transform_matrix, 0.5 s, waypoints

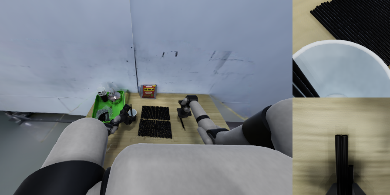R 503 -229 14, 11 1 -99, 2 -100 -1, 10. L 483 176 68, 64 -58 -49, -67 -74 1, 65. Base. Camera 65 61 699, 69 1 -72, 2 -100 0
right matrix: 0.994 0.025 0.106 0.503 0.023 -1.000 0.012 -0.229 0.106 -0.010 -0.994 0.014; gripper: 0.010
left matrix: 0.372 -0.669 0.643 0.483 -0.326 -0.743 -0.585 0.176 0.869 0.008 -0.494 0.068; gripper: 0.065
base: 0.000 0.000 0.000

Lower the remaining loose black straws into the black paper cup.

right matrix: 0.993 0.024 0.114 0.506 0.023 -1.000 0.007 -0.227 0.114 -0.004 -0.993 0.038; gripper: 0.009
left matrix: 0.372 -0.670 0.643 0.483 -0.326 -0.742 -0.586 0.176 0.869 0.009 -0.494 0.068
